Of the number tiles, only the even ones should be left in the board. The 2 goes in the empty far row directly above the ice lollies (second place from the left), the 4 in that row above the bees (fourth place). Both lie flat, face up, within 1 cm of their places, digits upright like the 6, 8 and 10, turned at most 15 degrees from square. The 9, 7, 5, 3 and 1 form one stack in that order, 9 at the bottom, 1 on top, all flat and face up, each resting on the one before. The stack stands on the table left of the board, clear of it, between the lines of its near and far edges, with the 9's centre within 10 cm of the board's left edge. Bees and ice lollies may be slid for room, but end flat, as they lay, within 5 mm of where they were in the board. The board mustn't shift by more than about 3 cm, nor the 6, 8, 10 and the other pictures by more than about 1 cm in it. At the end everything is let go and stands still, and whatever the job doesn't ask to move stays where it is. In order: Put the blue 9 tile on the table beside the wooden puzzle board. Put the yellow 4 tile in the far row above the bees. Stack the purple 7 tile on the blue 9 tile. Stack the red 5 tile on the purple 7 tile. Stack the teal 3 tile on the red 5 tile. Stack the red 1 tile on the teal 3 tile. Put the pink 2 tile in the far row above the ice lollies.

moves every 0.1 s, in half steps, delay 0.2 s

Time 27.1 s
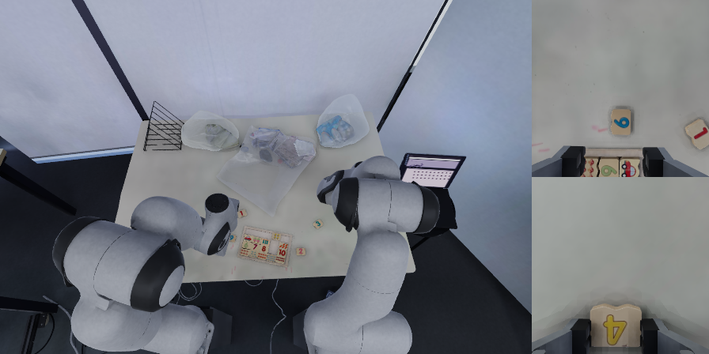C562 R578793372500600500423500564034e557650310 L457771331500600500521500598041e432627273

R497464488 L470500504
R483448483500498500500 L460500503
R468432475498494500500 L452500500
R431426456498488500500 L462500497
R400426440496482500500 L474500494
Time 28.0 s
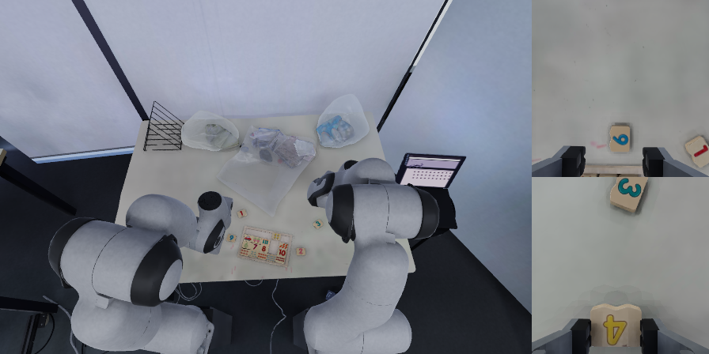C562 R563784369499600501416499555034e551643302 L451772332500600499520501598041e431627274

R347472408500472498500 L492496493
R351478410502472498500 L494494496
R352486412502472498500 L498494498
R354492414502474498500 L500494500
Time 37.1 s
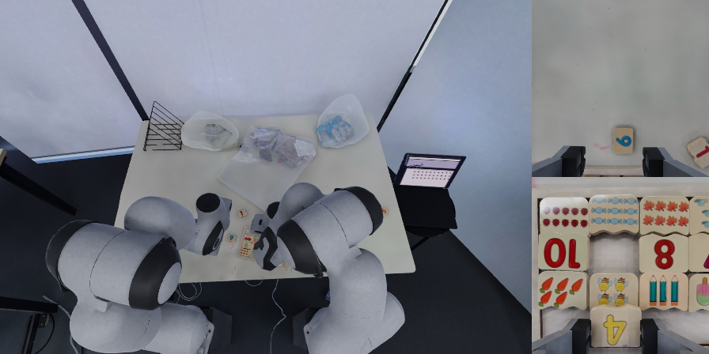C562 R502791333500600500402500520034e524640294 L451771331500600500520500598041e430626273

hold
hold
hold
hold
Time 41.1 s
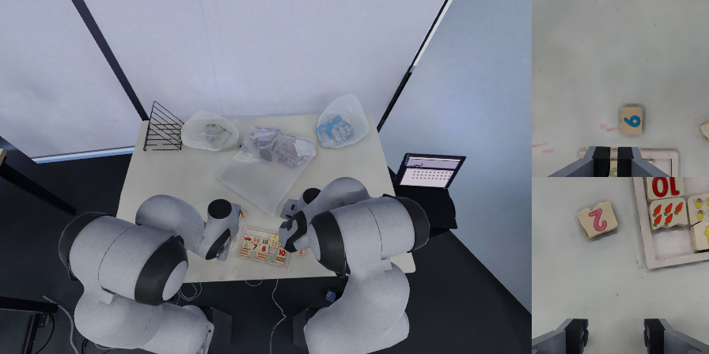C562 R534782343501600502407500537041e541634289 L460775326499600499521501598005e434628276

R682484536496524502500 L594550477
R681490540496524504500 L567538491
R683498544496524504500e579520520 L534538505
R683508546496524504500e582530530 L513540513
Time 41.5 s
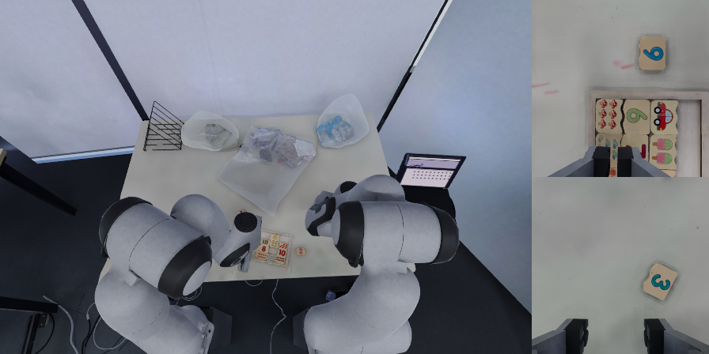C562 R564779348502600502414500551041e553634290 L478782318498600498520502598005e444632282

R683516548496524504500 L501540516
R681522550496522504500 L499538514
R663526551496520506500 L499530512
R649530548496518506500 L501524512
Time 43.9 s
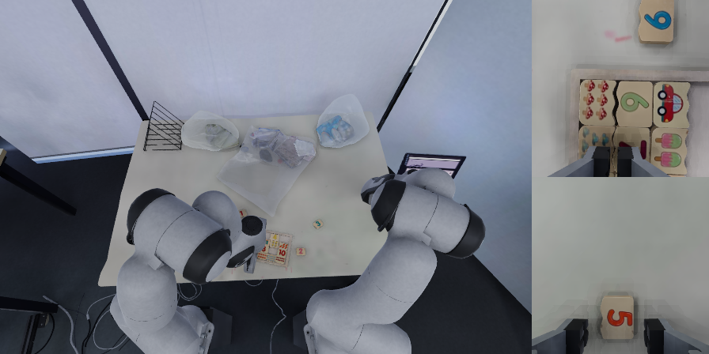C562 R619788361500600500430500571041e577649302 L481789319499600499519501598005e452638289

R498516500 L498510500500502500500
R498522500 L498512500
R500528500 L500514498
R502524502 L500514498
R504520502 L500514496
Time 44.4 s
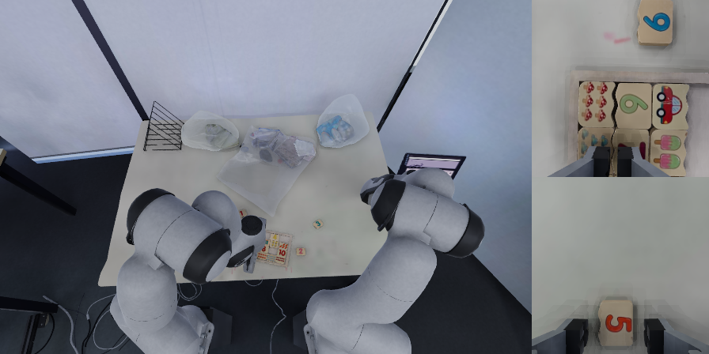C562 R618790361499600499430500571041e578650303 L481789320499600499519501598005e452638289

R506514504 L502514496
R506508504 L502514496
R506504504504500496500 L502514496
R506504504504500496500 L500514498
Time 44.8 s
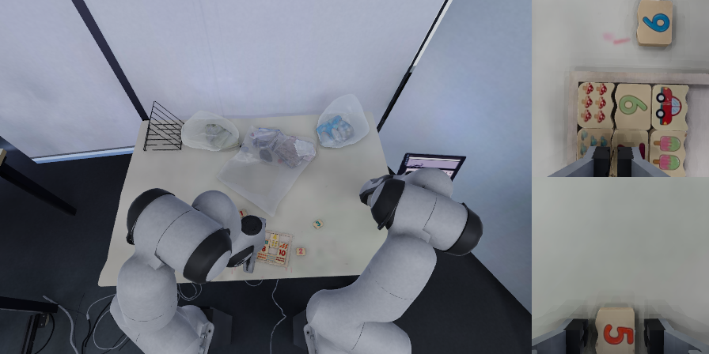C562 R618792361498600498430500571041e578651304 L481789320499600500519501598005e452638289

R504504504504500496500 L500510500
R502504502 L502506502
L502502504
L502502504
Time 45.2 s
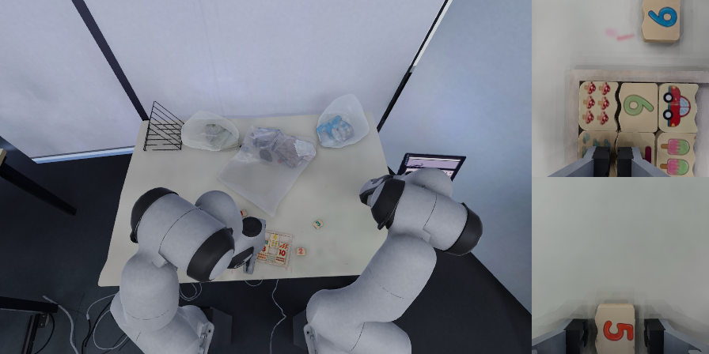C562 R618792361499600499430500571041e578652304 L481791319500600499520501598005e453639290

hold
hold
L496504498
L494506496
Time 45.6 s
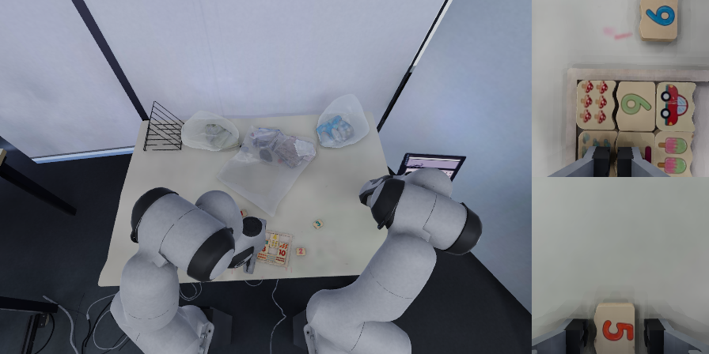C562 R618793362500600500430500571041e579652304 L481791319500600500520500598005e453639290

L492506495500500500530
L492506495500500500530
L492506493498500500517
L495506492
L495506490
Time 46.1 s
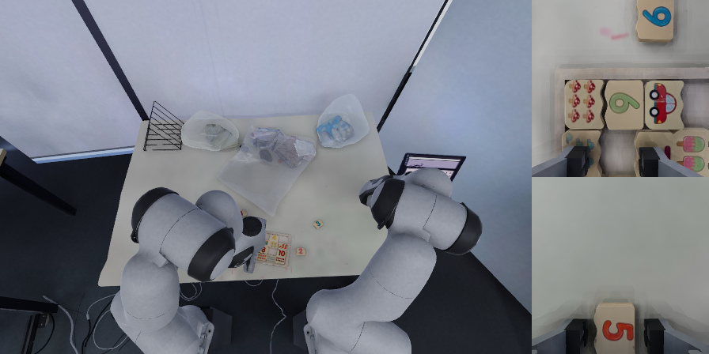C562 R618793362500600500430500571041e579652304 L481791320500600500519500598036e453639290

L493506489
L493494489
L493482489
L493470489
L493458489
L496458502498500502482
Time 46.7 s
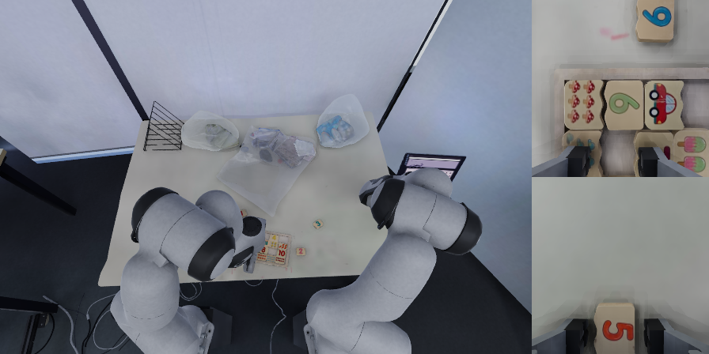C562 R618793362500600500430500571041e579652304 L481791320500600500519500598034e453639290

L499458518500500502482
L506458547502500500494
L512460571502500500508
L514462571
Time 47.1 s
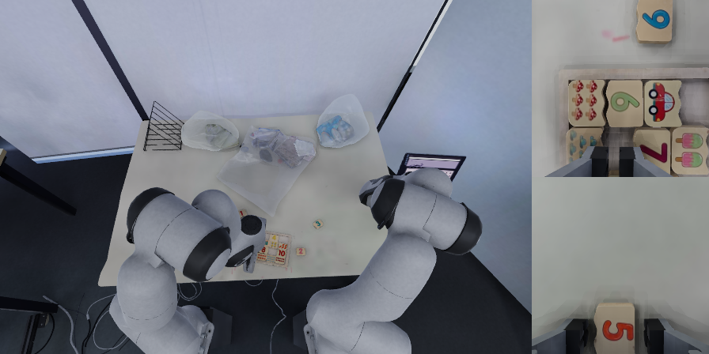C562 R618793362500600500430500571041e579652304 L481789320500600499520501598012e451638290

L511466559
L507484535
L505500516
L504508506
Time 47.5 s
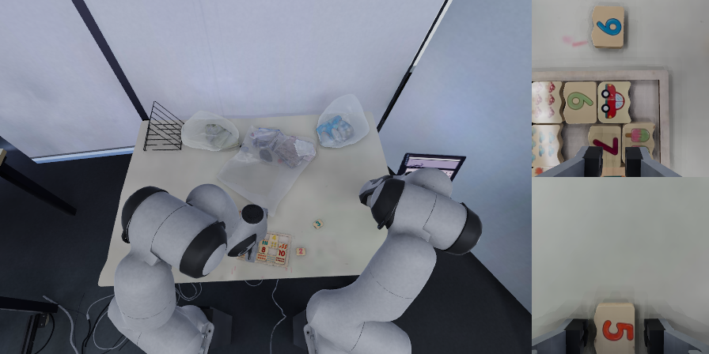C562 R618793362500600500430500571041e579652304 L483787330500600501520499598016e449638291

L502512504
L504504506
L505498508
L505490508
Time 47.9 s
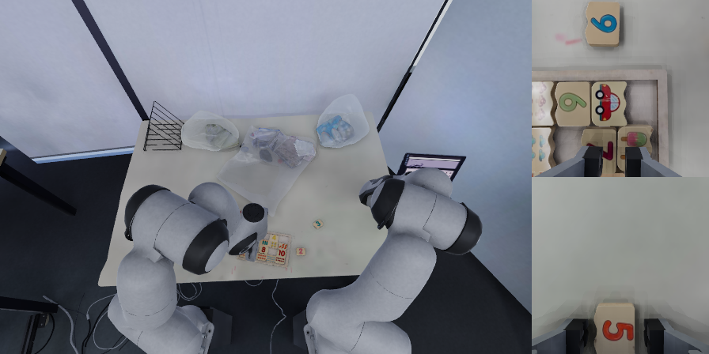C562 R618793362500600500430500571041e579652304 L483789330500600499520501598016e450639293

L505488508
L503486508
L503486508
L504486506
L502488504
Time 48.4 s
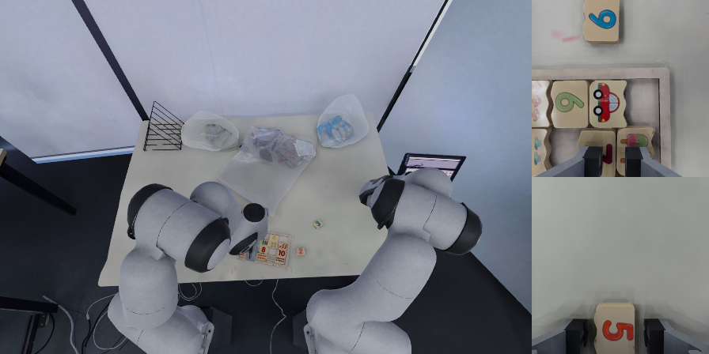C562 R618793362500600500430500571041e579652304 L483790330499600499520501598016e450640294

L500488502
L498490500
L498492498
L496494498
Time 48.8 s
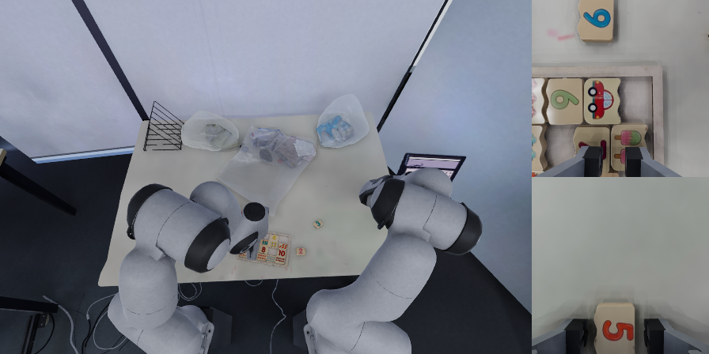C562 R618793362500600500430500571041e579652304 L484789331500600500520500598016e450640293

L496496496
L494498494
L496500494
L496500496
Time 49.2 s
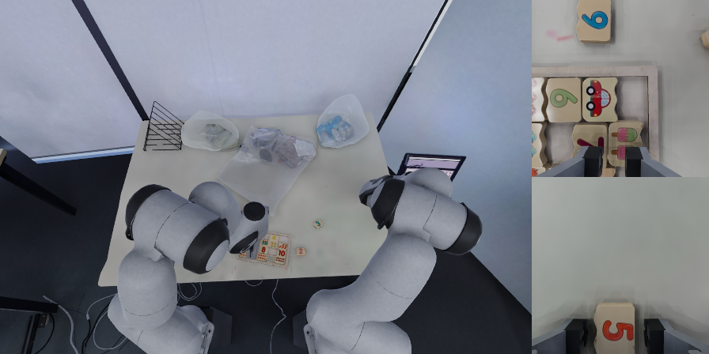C562 R618793362500600500430500571041e579652304 L484788331500600500520499598016e450639293

hold
hold
hold
L502508498
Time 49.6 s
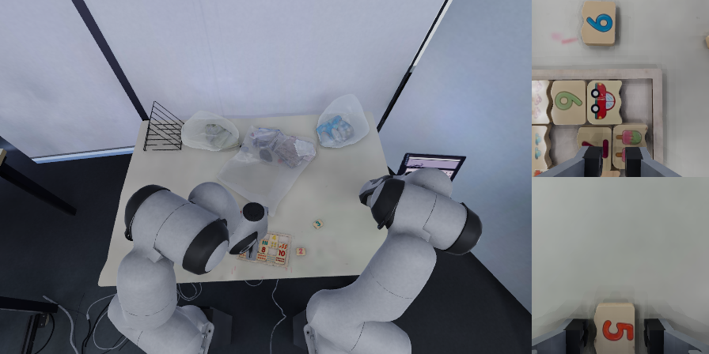C562 R618793362500600500430500571041e579652304 L483788331500600500520500598016e449639292

L502516494
L502520496
L502522496
L504522498
L504520500
L506520500
L506518502
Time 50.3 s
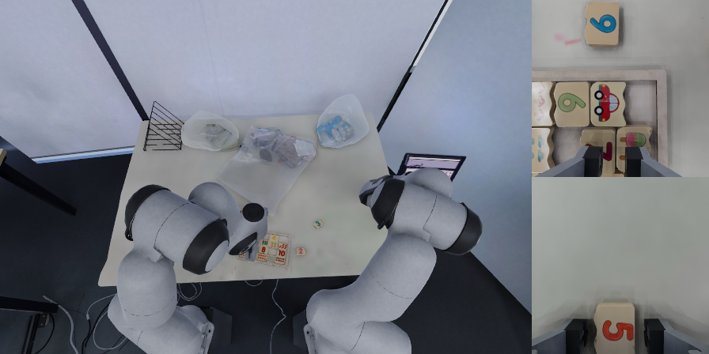C562 R618793362500600500430500571041e579652304 L483789330500600500520500598016e450639293

L506518502
L506516502
L506514504
L506508506
L506504506
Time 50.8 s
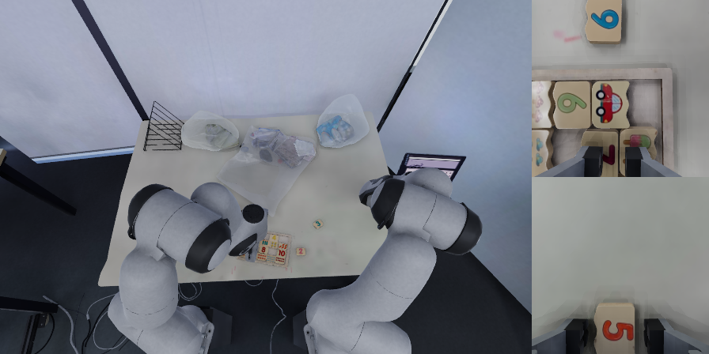C562 R618793362500600500430500571041e579652304 L483790329500600500520500598016e451640293

L504502504
hold
hold
hold
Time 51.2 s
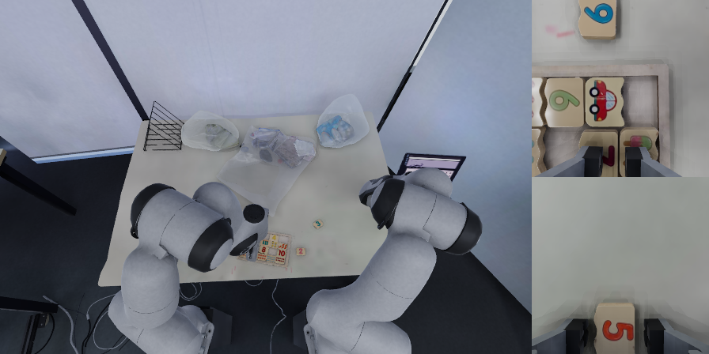C562 R618793362500600500430500571041e579652304 L483791330500600500520500598016e451641294

hold
hold
hold
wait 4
L494504496
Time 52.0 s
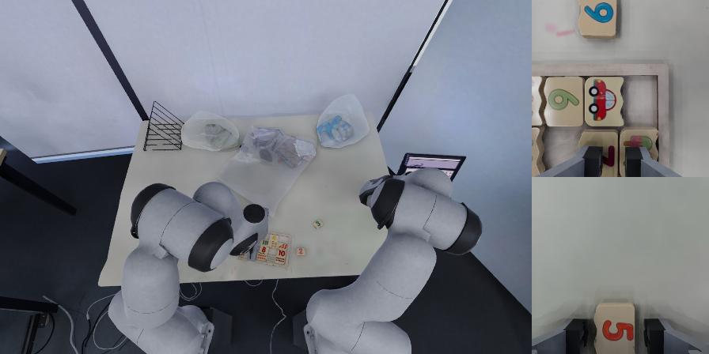C562 R618793362500600500430500571041e579652304 L484791330500600500519500598016e451641294

L490506495
L490506493500500500520
L490508493500500500520
L490506493498500500513
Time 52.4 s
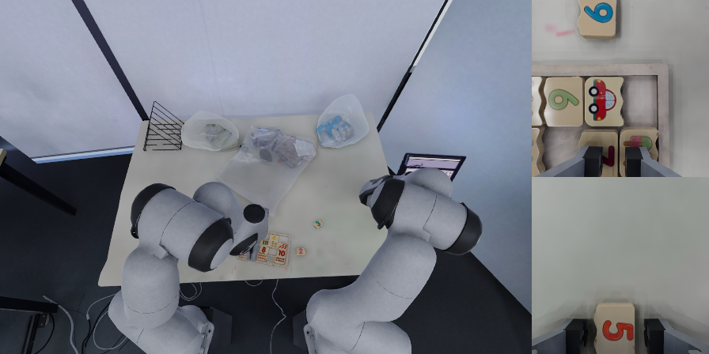C562 R618793362500600500430500571041e579652304 L483791331500600500520500598019e451641294

L500500500500500500500
hold
hold
hold
